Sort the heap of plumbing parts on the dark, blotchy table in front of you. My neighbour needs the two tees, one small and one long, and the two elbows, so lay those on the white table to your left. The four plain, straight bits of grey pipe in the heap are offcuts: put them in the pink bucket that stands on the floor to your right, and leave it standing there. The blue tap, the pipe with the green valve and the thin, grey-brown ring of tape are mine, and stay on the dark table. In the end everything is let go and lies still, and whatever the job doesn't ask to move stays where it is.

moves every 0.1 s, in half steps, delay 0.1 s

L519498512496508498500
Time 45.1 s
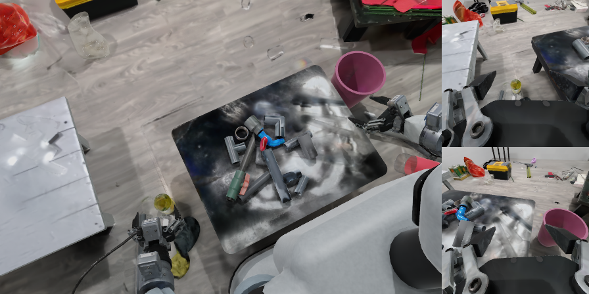C572 R604711351446558561574498567102e671665218 L453715275482560578598503521102e522666145

L539494526494518498500
L553488538492524499489
L557490540490526498489e410478492
L561488541492526499491e399472496
L561494535489526500500
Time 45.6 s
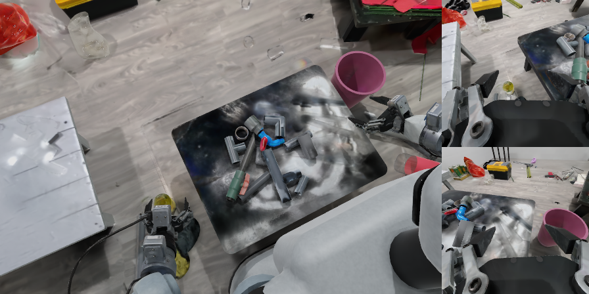C572 R604711351446558561574498567102e671665218 L463713282496565576600502504092e507663145

L563494536489526500492
L562488538491528501492
L566490535491528501494e362440527
L565492532488528502500e336402538
L567500520486528503493
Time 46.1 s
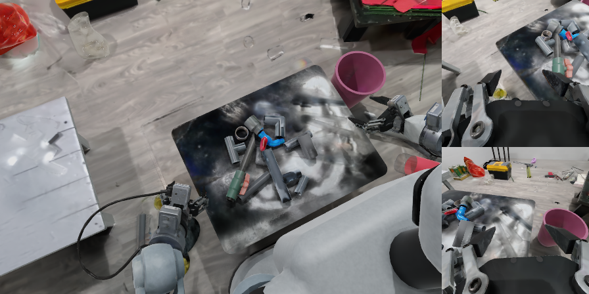C572 R604711351446558561574498567102e671665218 L479711292512572568598501481084e479655151

L566500520486528503493
L569500517485528504495e369408596
L567500516486528507500e385412609
L569500512487528505493
L567500511486528507493
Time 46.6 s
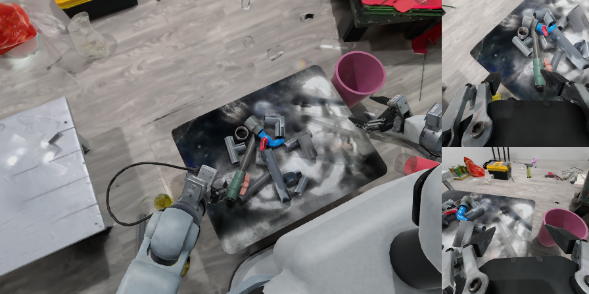C572 R604711351446558561574498567102e671665218 L496711297525580554591500458076e445632174

L566500509487528510495
L565502506489528510500
L567502501487526510491
L566504498487526510491
L567502501489528510493e517406667
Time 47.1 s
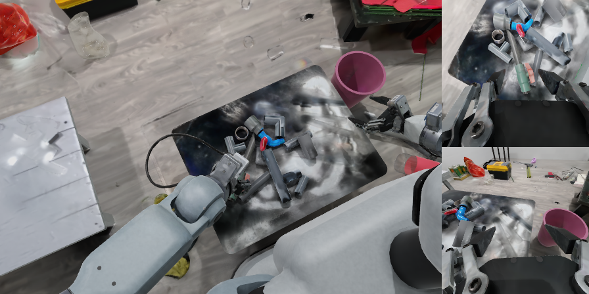C572 R604711351446558561574498567102e671665218 L514711298530588537578500438066e432608213

L566502503490526513500e538404669
L558504503491526516500
L564502504490526513500
L566502504490526513492e581436635
L565500506493526512492e597430624
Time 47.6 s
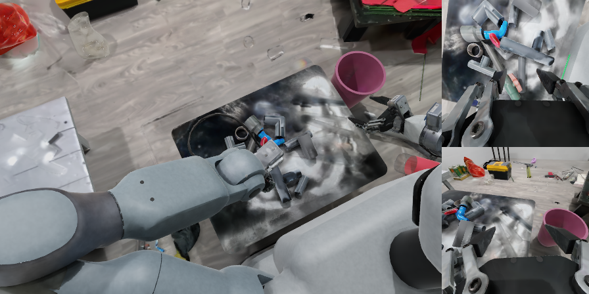C572 R604711351446558561574498567102e671665218 L531712297527594520562499421061e442590251

L534500506499516508494
L530500506499512506500
L536502502494512508500e579452558
L529500504498510506500e579444545
L513498510499508506500
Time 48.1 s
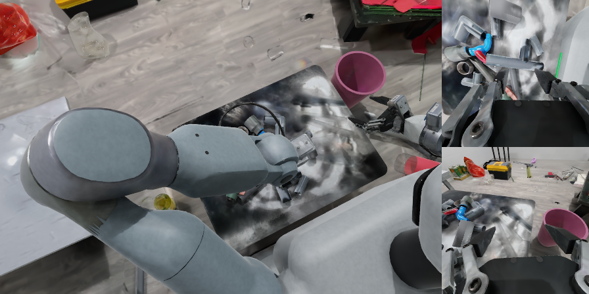C572 R604711351446558561574498567102e671665218 L542712297522597512549500413055e460578271

L517502501498508506500
L515500505498506504500e540478517
L513500501498504504500e542476514
L511500505500506504500
L514500502498506504500
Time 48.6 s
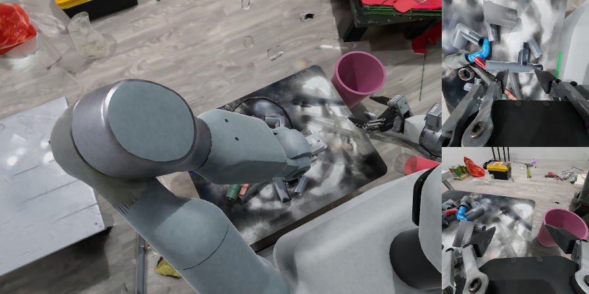C572 R604711351446558561574498567102e671665218 L546713297519598509544500410055e471572276

L510498502
L510500502499502502500
L511500500499504502500
L513500501499506502500
L513500499e526492511
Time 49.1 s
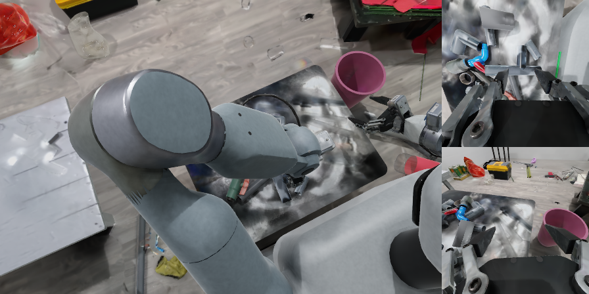C572 R604711351446558561574498567102e671665218 L549713298517598508541500409055e475572279

L509500499499502502500e521492507
hold
hold
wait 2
L504522502
L508542501
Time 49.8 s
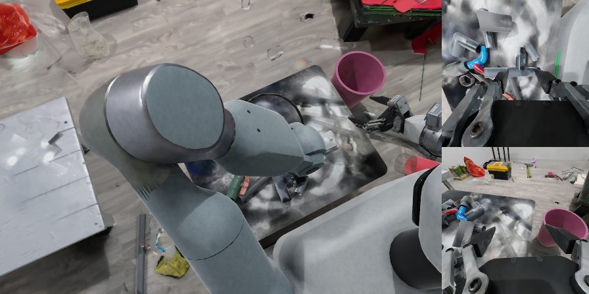C572 R604711351446558561574498567102e671665218 L550713298516598507540500408055e478572281

L510556498
L511560500e495570546
L509552499e483572539
L510542498
L506534501
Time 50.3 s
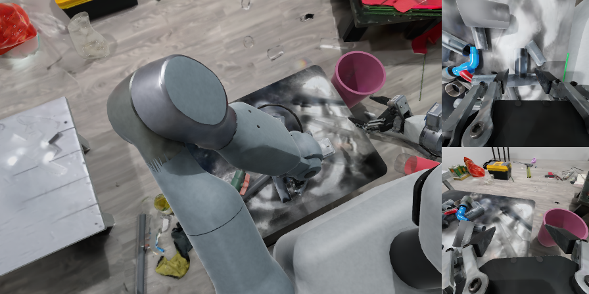C572 R604711351446558561574498567102e671665218 L553726298516598507540500408055e479584290

L504532502
L504532502e485552515
L506532502e478556515
L507518499499498497466
L503506499500498500466
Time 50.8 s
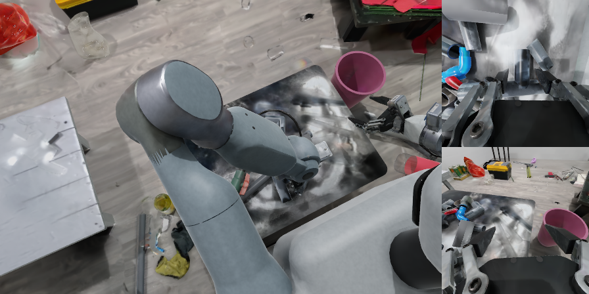C572 R604711351446558561574498567102e671665218 L554733298516598507540500408049e478594294

L499500502500500500476
L503500499500500500490
L500500500500500500490
L501500498500500500490
hold
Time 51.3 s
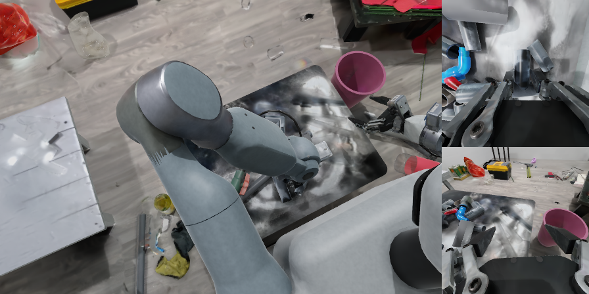C572 R604711351446558561574498567102e671665218 L554734299516598507540500408031e477594294

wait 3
L500486500
L500472500
L501454503
L501442503
L500428504
L500418504
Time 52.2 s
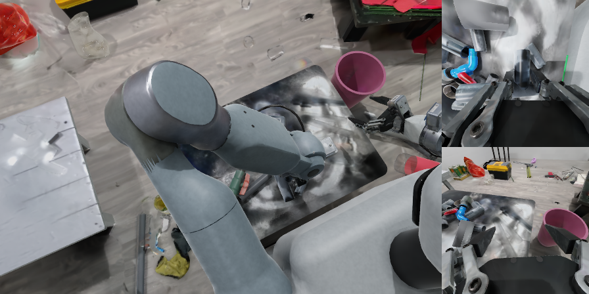C572 R604711351446558561574498567102e671665218 L554724298516599507541500409031e476587290

L500424504
L502434505e515424454
L501462503e521444472
L497488507
hold
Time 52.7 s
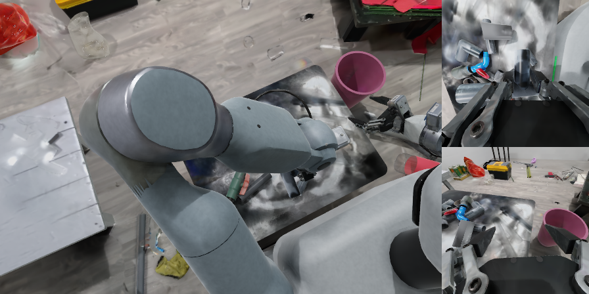C572 R604711351446558561574498567102e671665219 L554709299516598508540501408031e476573280

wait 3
R486500503500490500500 L477500499499496497490
R472498505501482503500 L452500499499492497490
R458496510503472503487 L435500500498486499490e472474453
R450498511503466503487e559490586 L432502497499486497490e481464448
R449498513501464503490e560486598 L423502502500486500490
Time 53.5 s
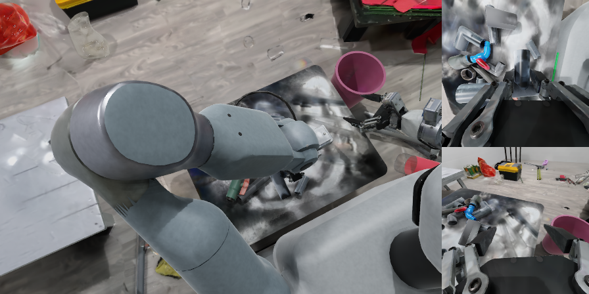C572 R597710352436556552562498578095e677665228 L545709298518598507546498411031e470571274

R449502506499462502500 L423502497498484499490
R452498505501464503490 L427500497499486497490
R455498503499464502491 L429502498499486497490e494470449
R459500495498464499493 L429502498499484497490e506462455
R463500495499464497500 L421502501499486502490
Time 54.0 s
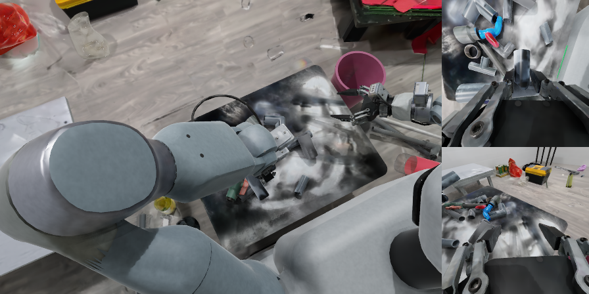C572 R584710352421555527532499595081e688662253 L527710298519598509557496418031e463567260

R464500489499462497491 L426502499498486499490
R467500486500464496492 L428500501499484497490
R471502481499464493494 L427500503501484498490e488488453
R474502476499464493500 L427500503501484498490e496486459
R479502473501464492492 L423500502501486498490
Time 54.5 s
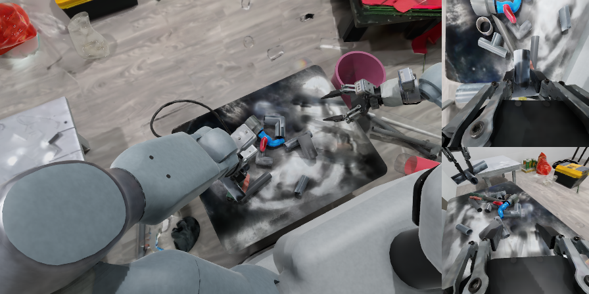C572 R576709347419558499499500600072e692654277 L509710297520597510567494426031e458564248

R481502468500464489492 L425500502501484498490
R484502462501464487495 L425502502501484498490
R487502460504464486500 L425502502501486498490
R491502455506466487493 L425500502501484498490
R493502451506466487493 L426500505501484498490
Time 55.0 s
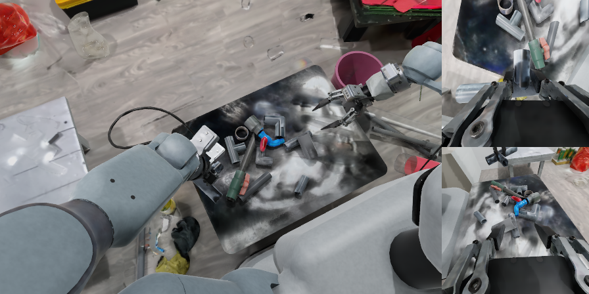C572 R572710337430567475467500594064e691642298 L491711297521597512575492435031e454565237

R493500447506466487495 L427500503501486498490
R490496448507466488500 L425500502501486498490
R491496446509466489494 L423500502501484498490
R491496446511466490494 L422500503501484498490
R493498447511466490500e476514535 L422502503501486498490
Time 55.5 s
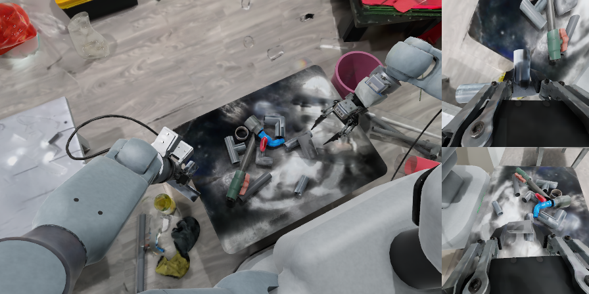C572 R572711324450577461439501580055e686649305 L473711297522596515583489445031e450567230

R491496446511466490500e474508539 L422502503501486498490
R496498455510472491493 L423500502501484498490
R493498460509478495493 L423500502503484499490
R496500468507480494495 L423500502503486499490e481522472
R496498470506482496500e486492527 L424502500501486498490e481526474
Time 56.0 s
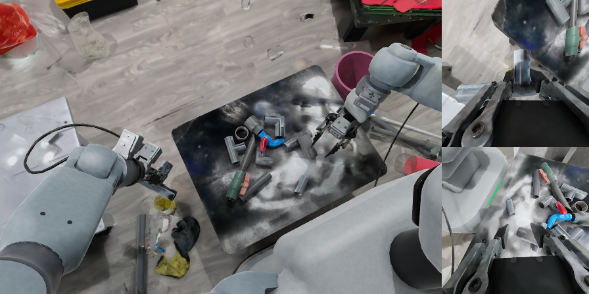C572 R572712312467584458422501562047e681653312 L455711297523596518589487456031e447570225

R495498472506484496500e490480528 L423500502501486498490
R503500473507482494500 L422502499501486498490
R498500473506484496500 L422504499501484498490
R496500474505486498500 L422504499501484498490
R498500484503492499500e494478519 L424502500501486498490
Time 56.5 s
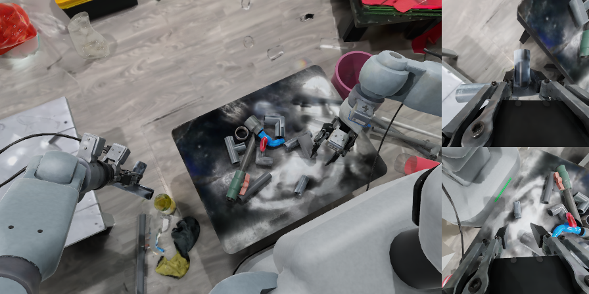C572 R571712306477588458413501550047e677653318 L437711296523595522593485467031e444575221

R498498495e502464516 L424502500503486499490e484528487
R505500504 L424502500503486499490e482530486
L425502498501486498490
L424500500500486500490
Re502474510 L424502500501484498490
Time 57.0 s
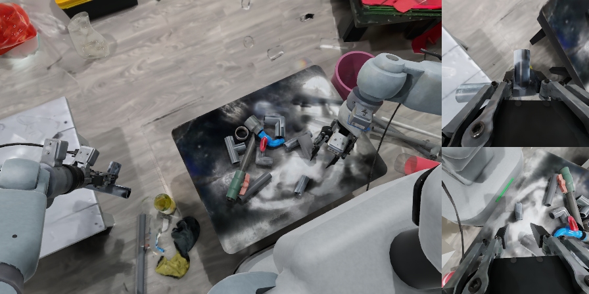C572 R571712304478588458412501548047e676649320 L419712296522594525596483478031e440582220

Re502468512 L424502500501484498490
L422504499503486499490
L424502500503486499490e484534502
L423502497501484498490
L422500499503486499490
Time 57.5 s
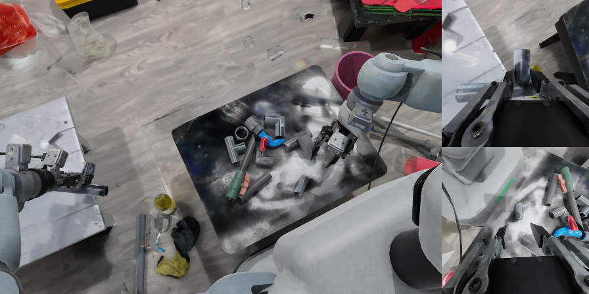C572 R571712304478588459412501548047e677646321 L401712296521593529598481491031e436588222

Re501472509 L422502499502486501490
Re501470509 L423504497500484500490
L423502497501486498490
L421504496502486501490
L420506498502486501490
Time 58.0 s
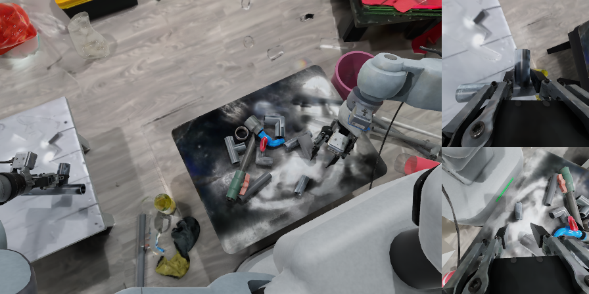C572 R571712304478588459412501548047e677643322 L383712296519592533598479503031e433597228

L427514497501486498490
Re499478506 L425524496502486501490
Re499478508 L446544494499490502490
L466560494
L486564498
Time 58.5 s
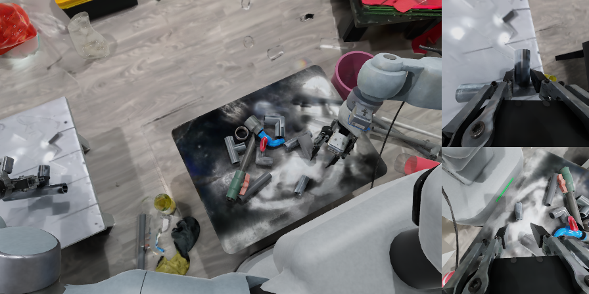C572 R571712304478588459412501548047e677641323 L368719296517591537597477512031e431612236

L493562495
L497548497e497540501
L496536498
Re499484506 L495516502502498501524
Re499486506 L497506497502498501524
